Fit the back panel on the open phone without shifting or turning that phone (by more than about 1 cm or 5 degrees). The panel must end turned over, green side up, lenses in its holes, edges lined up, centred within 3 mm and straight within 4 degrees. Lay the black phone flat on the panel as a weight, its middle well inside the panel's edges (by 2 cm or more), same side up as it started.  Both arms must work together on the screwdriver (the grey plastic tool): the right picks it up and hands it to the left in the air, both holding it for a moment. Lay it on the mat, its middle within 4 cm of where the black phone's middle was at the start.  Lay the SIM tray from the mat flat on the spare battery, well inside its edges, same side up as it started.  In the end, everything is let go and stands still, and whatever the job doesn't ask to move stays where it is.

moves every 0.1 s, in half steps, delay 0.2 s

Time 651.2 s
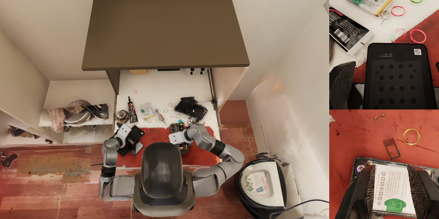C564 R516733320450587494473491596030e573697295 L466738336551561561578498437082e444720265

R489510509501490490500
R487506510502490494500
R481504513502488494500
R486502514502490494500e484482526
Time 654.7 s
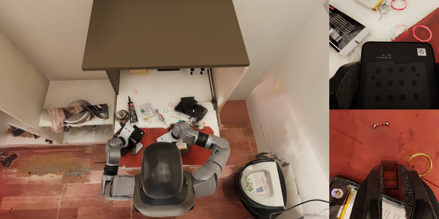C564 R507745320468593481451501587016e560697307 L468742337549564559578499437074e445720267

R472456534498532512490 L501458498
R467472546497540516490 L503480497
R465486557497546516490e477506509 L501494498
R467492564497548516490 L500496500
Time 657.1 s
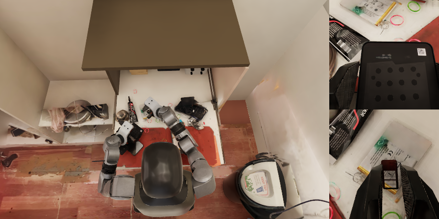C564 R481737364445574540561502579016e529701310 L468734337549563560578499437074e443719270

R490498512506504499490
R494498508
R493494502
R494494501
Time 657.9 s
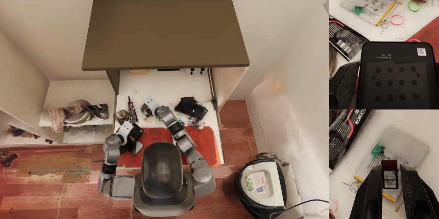C564 R479738366447572544565502576016e526701310 L468734337549563560578499437074e443719270

R497496500
hold
hold
hold
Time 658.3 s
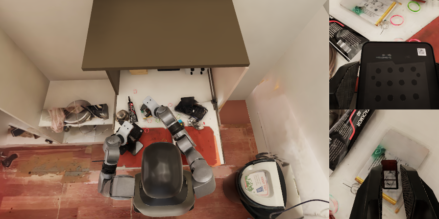C564 R479737366447572544565501576016e526700310 L468734337549563560578499437074e443719270

R492516509499506502490 L514476496512510502490
R483530520499512502490 L528452492526518503490
R487538518497512500490 L541434488537526505490
R499538510497508500490 L544434488539526506490
R503526503497504500517 L544436488539526506490
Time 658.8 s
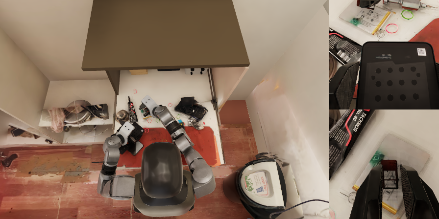C564 R477739369448572546567501574016e523698311 L470730336552559562574506433074e443719269

R502512501500502500517 L543442486539526506490
R500504500500502500513 L543446486540526505490
L543448486540526505490
R506476492 L543452486540526505490
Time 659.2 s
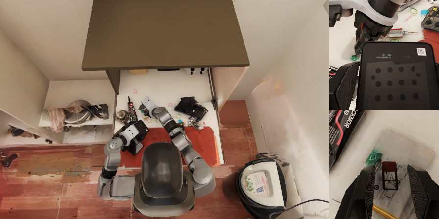C564 R477743369449572547569501573030e521696311 L476720335559548565563523426074e443719267

R516450484 L541458488539526506490
R525430474491498511500 L543462486537526505490
R529428462483498520500 L541468488539526506490
R528444453474496531540 L540474486537524505490
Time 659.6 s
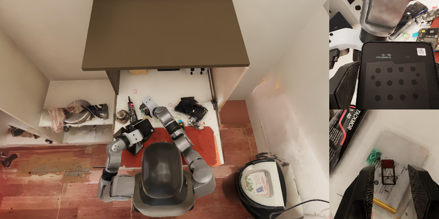C564 R478738368449572547570502572031e524699310 L485711332570532564548545425074e443719265

R526454454471496535540 L541478485537524505490
R527462458469496537536 L541480485537524505490
R528464461468498536517 L543484486539526506490
R529468462468498536506 L543488486539526506490
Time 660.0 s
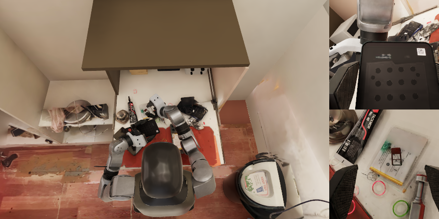C564 R484729362437568537567523571070e532703310 L491706330579520559535563431074e444720265

R532470462468498538500 L544492485537526505490
R535472464468496538500 L544496485537526505490
R535470467468496538500 L544498485537526505490
R536472470468496538500 L543504483537526505490
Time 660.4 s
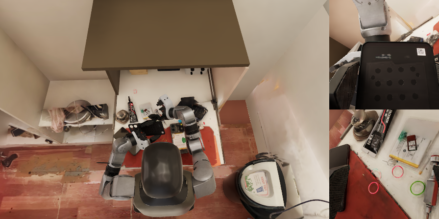C564 R489723355424560525559548565082e538704310 L498703328586510549523579444074e445720268

R537476468466498537500 L544506482537526505490
R540476471466498537500 L544512482537526505490
R542476472468498538500 L544514482537528505490
R545478475467498540500 L542520481536528507490
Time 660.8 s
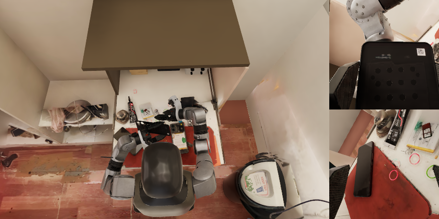C564 R496719351412546514546570555082e545704309 L505703326593503537512592462074e446720273

R543478476467498540500 L542524481535528505490
R544480479468498538500 L544528479536528504490
R545482480468498538500 L544530479536528504490
R545484483469498537500e545480490 L541534479535526505490
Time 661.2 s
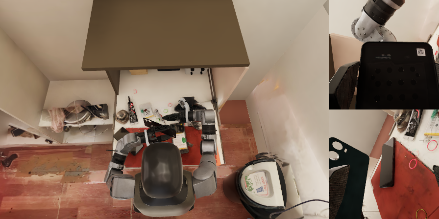C564 R503716347405531507531585542082e551704308 L511706324597500524505598480074e448720279

R541486488472500534500e539478494 L535534483529522506490
R535488490477500528500 L527530486525518505490
R512492489485500521500 L522524490519514503490
R499494489491502514500 L518518491514512502490
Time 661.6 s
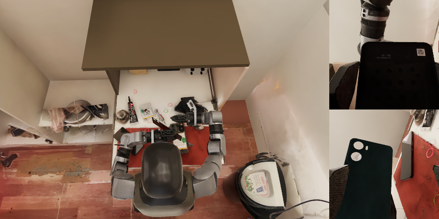C564 R511713344401511502511596525082e558701306 L518711321600500508500600504074e454720285

R492492491495502512500 L515514494512510502490
R492490491497502510500 L512510495510508501490e495492512
R495492493496502507500 L512508495508506499490e491492511
R495494493495502509500e511504491 L514506493507506501490
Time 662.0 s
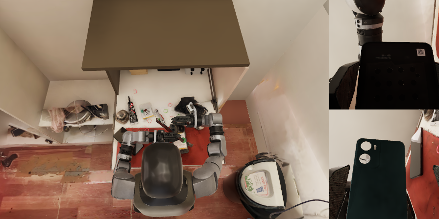C564 R510713341400505501505598520082e559702305 L521715320600501501498599513074e457720288

R495494493496502507500e513502490 L516502493508508499490
R497494495495504509500 L514502493508508499490
R500496497495504506500 L511500493504506498490
R504492501498504506500 L508498496
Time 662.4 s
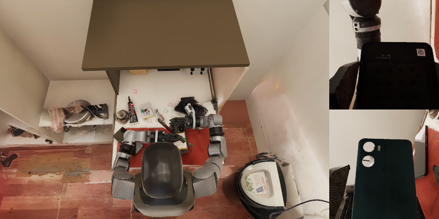C564 R508713340400503500503598519082e559703304 L522717320600503499497598517074e456719289

R504492501 L507494498
R504492501 L505494497
R504494501 L505494497
R504496501 L505494497
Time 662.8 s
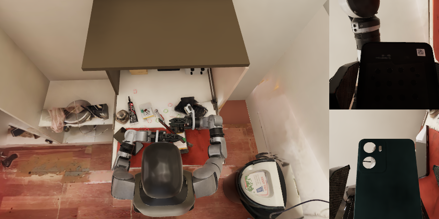C564 R508713340400502501502598518082e560703304 L522718320600504497497598519074e456718290

R504498501 L505494497
L503498500
hold
hold
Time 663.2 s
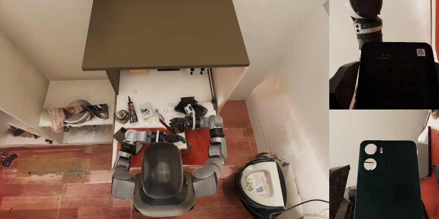C564 R508712340400500501500599517082e560704303 L523717319600503496498598519074e456718290

hold
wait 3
R486500498
R476500498
R471498497501502498500
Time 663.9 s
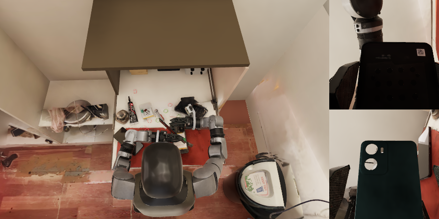C564 R508712340400500502500599517082e560704303 L523717319600502496498598519074e456718290

R474498497
R480496496
R485496493e507500495
R488498490e512500492
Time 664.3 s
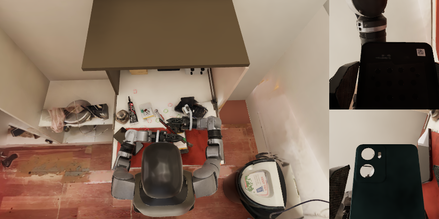C564 R505713340400501503501599517082e557706302 L523717319600502496498598519074e456718290

R485500487
R482500487
R486500488
R490496494
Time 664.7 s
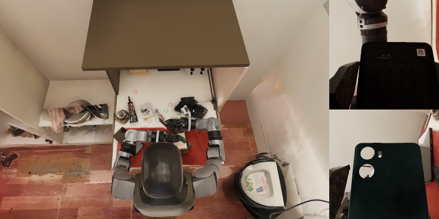C564 R503713339400501504502599517082e558707301 L523717319600502496498598519074e456718290

R494496495e507496498
R495498496500498503481e511494499
R495498496502498501481
R493500496500498500489
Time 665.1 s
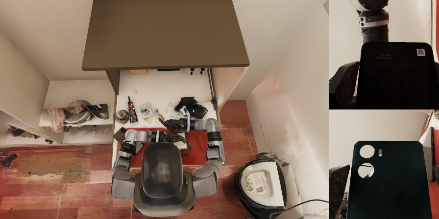C564 R502713338400501504501599517078e558707301 L523717319600502496498598519074e456718290

R493500496500498500489
R494498498500498500489
R495500496
R495500496
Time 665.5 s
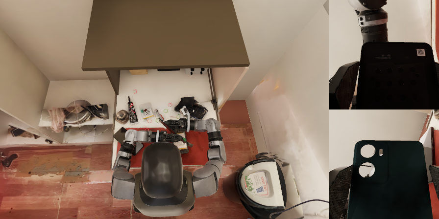C564 R502713338400500504501598517074e559707300 L523717319600502496498598519074e456718290

R495500496
hold
hold
hold
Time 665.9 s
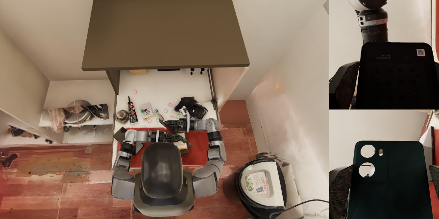C564 R501713337400501503501598517074e559707300 L523717319600502496498598519074e456718290

hold
L500498497501500498514
L500498497501500498510
L473502485499500502507
R506498505 L444510479495496506500
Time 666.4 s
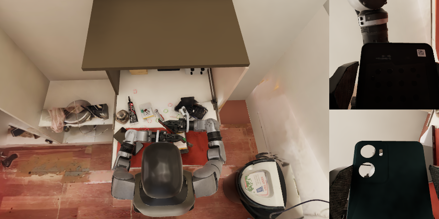C564 R501713337400500502501599517074e559707300 L523717319600502496499598520078e456718289

R512506505507510485490 L429506485486492514500e429484472
R517516504512516473490e529502475 L432500498479490522500e425468484
R520516501517520467490e531506466 L438498508473488527500
R519516503518520466490 L445496509471486525500
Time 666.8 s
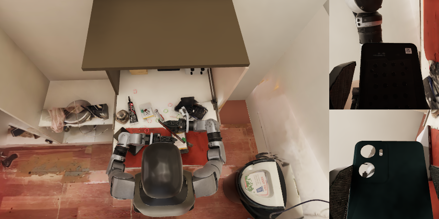C564 R501714337400506505507598519074e560708299 L514719317599510499490598515082e449717286

R516514500520518467490 L444500514470484527500
R520514504520520464490 L444502514470484527500
R520518504520522464490 L442504517470484530500
R520516504520522464490 L440506515470484530500
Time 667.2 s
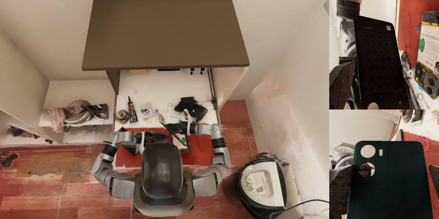C564 R504718336404524515527593526074e564709294 L504720318596527503473596499082e438710285

R522518505521522463490 L440508515470484530500
R523518506521522463490e502512476 L439510517470482530500
R523518506518522463490e496514476 L438512518472482531500
R525520505518522463490 L434514520472480531500
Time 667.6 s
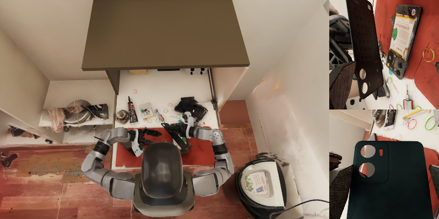C564 R507722336416544531553578532074e567710288 L493722320587549504453585478082e431700285

R526522503518522463490 L434514520472480531500
R523522504519522461490 L432516519472480534500
R525524505518524460490 L432516519472480534500
R524526502518522460490 L431518520472480534500
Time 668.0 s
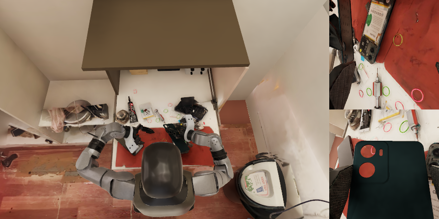C564 R511725336431556546572561533074e566712284 L483724322575566501440569460082e428694287

R527528502518522460490 L430518522472480534500
R526528503518522460490 L428518521472480534500
R526526503518524460490 L429520519472478534500
R527526502518524460490 L428520518473478535500
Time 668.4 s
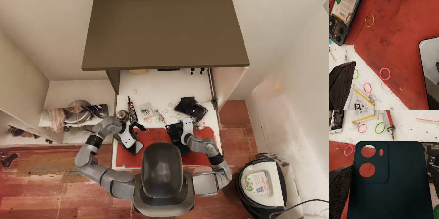C564 R514729336449563558586542530074e565714282 L474727324562579494432550446082e428690289

R527524499516522462490 L432518519476480532500
R524522499515518466490 L439516517480482527500
R520518501513516472490 L446514515484484523500e510482522
R516514500508512481490 L461506512490488515500e504476514
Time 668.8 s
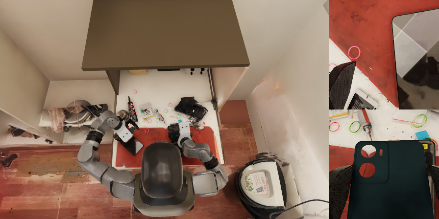C564 R517733337473566570596517521074e561717280 L463731326544588483429522433082e430689293

R511518499505508488490 L467506509493490512500
R508522499504506493490 L469508506491488511500
R507524501504506493490 L470504508494488510500
R507522501504504493490 L474500509497490510500
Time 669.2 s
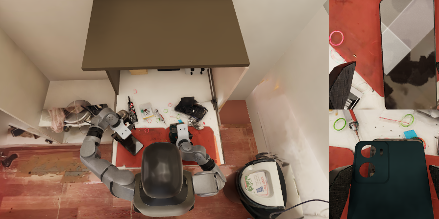C564 R519735337483564575598506517074e560719278 L458733327536591478430510429082e432687297

R507520498502504494490 L475500511498492509500
R507518498502504494490 L477500512498492509500e507482514
R508518499501504493490 L475500511498492509500e507480514
R507518498501504493490 L476502506496490507500
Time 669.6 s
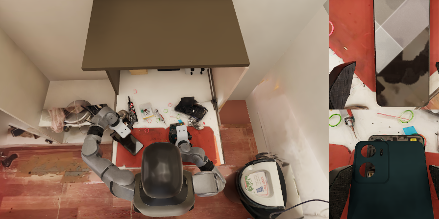C564 R519737337485563576599504516074e559719276 L456734328532591475432504427082e433687298

R507516498501504496490 L479502503498492506500
R504510498 L486498507500494503500
R504506498 L489494509
R504506498 L491494511504494501500
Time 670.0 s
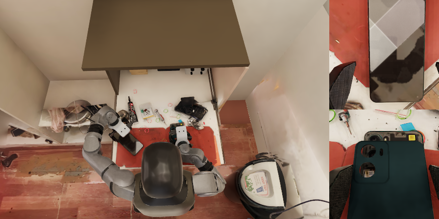C564 R520740337488563577599501514074e559719276 L453736328528592472433498426082e435685300

R504506498 L489492509504494501500
R504506498 L491492508504496501500
R503504497 L492494506
L495496506
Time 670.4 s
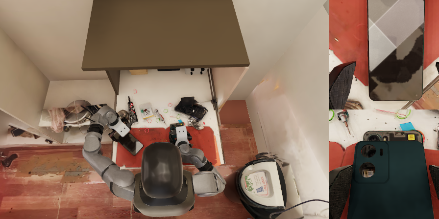C564 R520740337489563577599501514074e559719275 L453735328528592472433498425082e435685300

L496498505
hold
hold
hold
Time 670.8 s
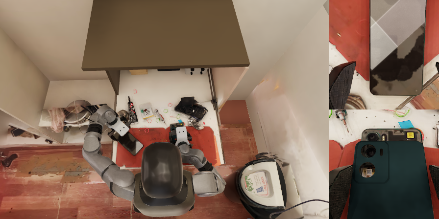C564 R521740337490563577599500513074e559719275 L452735329528592474435499424082e435684300

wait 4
R499500523503500500490 L512514486
R498502543504500498490 L525526474498498499500
R501510543 L529536465
R504518529501502498490 L531540466
R504514514 L518538479
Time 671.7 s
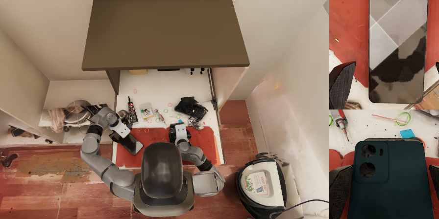C564 R520740340489562578599500514074e558719277 L454736328529592475435500424082e433684299

R501504508 L507534488
R501498506 L501522496e505500507
R499498504 L500512497e503496505
R502500504501500498514 L498506496497500500479
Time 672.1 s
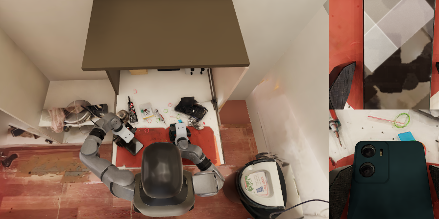C564 R520742343490561578599499513074e558719278 L458743324529592474435499424082e432686297

R502500504501500498509 L501504496497498497479
R502500504501500498507 L503502497497498497488
L504502495498498499488
R502478494 L503484497498498499488
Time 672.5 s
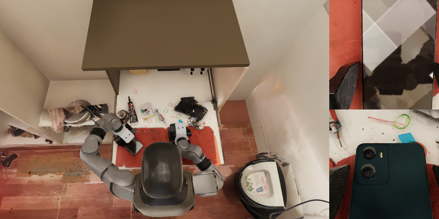C564 R520742343490561578599499513081e558719279 L457744324528592474434499425073e433685297

R503456484 L500468497
R500462484 L501460498
R498482490 L504464501
R497496495 L506472502
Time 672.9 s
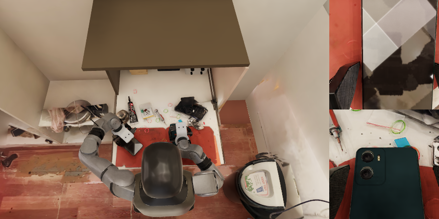C564 R521739343491561579599498512082e558719279 L457742323528592473435498424073e432684297

R497498497 L505476504
L503480505e500478503
L503480505e502478504
L502484501
